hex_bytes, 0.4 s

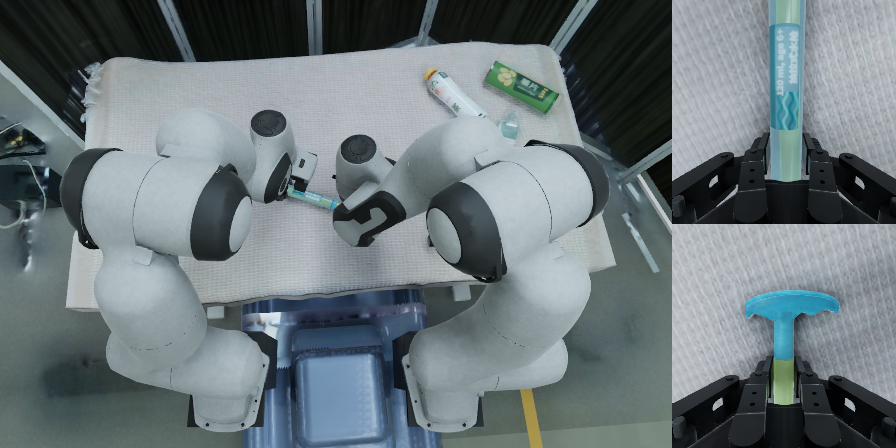R 51 1098 405, 1 100 -1, -29 0 -96, 18. L -125 1094 463, 0 100 0, -32 0 -95, 28. Camera 1123, 1 95 31, 100 -1 0

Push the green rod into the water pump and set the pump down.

8028027247F280480433C80D80273280680F801168
